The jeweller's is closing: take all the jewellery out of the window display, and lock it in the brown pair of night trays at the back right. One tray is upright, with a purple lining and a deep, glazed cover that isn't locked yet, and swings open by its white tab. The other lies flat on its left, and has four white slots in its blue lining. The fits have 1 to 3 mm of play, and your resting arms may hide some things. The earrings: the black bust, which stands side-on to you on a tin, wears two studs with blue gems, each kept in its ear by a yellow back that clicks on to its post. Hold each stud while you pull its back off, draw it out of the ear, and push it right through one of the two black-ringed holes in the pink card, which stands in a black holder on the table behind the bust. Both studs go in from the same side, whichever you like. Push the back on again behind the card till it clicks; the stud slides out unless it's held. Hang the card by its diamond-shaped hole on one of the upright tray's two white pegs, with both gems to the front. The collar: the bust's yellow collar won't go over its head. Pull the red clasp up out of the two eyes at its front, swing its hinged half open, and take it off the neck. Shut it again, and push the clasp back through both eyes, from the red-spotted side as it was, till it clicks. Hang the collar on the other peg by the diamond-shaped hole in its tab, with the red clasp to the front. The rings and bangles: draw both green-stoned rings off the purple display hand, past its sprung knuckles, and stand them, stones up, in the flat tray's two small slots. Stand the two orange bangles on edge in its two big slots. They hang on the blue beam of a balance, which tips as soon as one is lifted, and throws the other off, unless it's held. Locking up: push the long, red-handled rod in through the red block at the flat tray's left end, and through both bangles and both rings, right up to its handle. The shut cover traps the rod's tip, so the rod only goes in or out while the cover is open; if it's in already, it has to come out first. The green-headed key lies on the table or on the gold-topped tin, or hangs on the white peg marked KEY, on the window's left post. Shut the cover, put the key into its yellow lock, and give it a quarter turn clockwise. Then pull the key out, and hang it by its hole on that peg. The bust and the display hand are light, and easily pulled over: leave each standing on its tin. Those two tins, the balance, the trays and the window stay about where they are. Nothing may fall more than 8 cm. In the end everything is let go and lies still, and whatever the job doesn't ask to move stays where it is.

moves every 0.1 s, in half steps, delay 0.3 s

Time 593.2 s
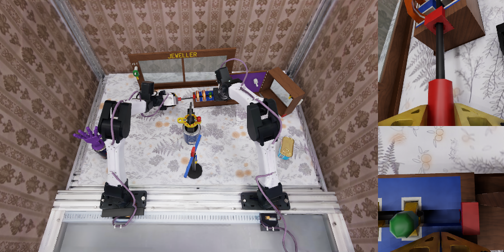C560 R535724427497587550600500506000 L477726426578547541507558419019

R488594412454492498500 L514510488497506495490
R488594412454492498500 L513510489497506495490
R488594412454492498500 L513510489497506495490
R488594412454492498500 L514510488497506495490
R488594412454492498500 L513510489497506495490
R488594412454492498500 L513510489497506495490
R488594412454492498500 L514510488497506495490
R488594412454492498500 L514510488497506495490
R488594412454492498500 L513510489497506495490
R488594412454492498500 L513510489497506495490
R488594412454492498500 L513510489497506495490
R488594412454492498500 L514510488497506495490
R488594412454492498500 L514510488497506495490
R488594412454492498500 L513510489498506496490
R488594412454492498500 L513510489497506495490
R488594412454492498500 L513510489497506495490
R488594412454492498500 L513510489498506496490
R488594412454492498500 L513510489497506495490
R488594412454492498500 L513510489497506495490
R488594412454492498500 L513510489498506496490
R488594412454492498500 L513510489497506495490
R488594412454492498500 L513510489498506496490
R488594412454492498500 L513510489497506495490
R488594412454492498500 L513510489497506495490
R488594412454492498500 L516510488497506495490
R488594412454492498500 L519510489497506495490
R488594412454492498500 L525508488497506495490
R488594412454492498500 L530508489497506495490
R488594412454492498500 L532508489497506495490
R488594412454492498500 L538508490497506495490
R488594412454492498500 L544508490499506494490
R488594412454492498500 L500500500500500500490
R488594412454492498500
R488594412454492498500
R488594412454492498500
R488594412454492498500 L504502498
R488592412454492498500 L504504498
R488594412454492498500 L505508496
R488594412454492498500 L506512495498502501490
R488594412454492498500 L508514494499502498490
R488594412454492498500 L510516493
R488594412454492498500 L513514494498500501490
R488594412454492498500 L514510493497500504490
R488594412454492498500 L515508495498500505490
R488594412454492498500 L517506494497500508490
R488594412454492498500 L518508496498500505490
R488594412454492498500 L518510496499500503490
R488594412454492498500 L519514497497500499490
R488594412454492498500 L520516499498502496490
R488594412454492498500 L520514499497502499490
R488594412454492498500 L521512498498502501490
R488594412454492498500 L523508497498504505490
R488594412454492498500 L523506497497504508490
R488594412454492498500 L523508497498504505490
R488594412454492498500 L523510497
R488594412454492498500 L522510496501502502490
R488594412454492498500 L522512496
R488594412454492498500 L522512496
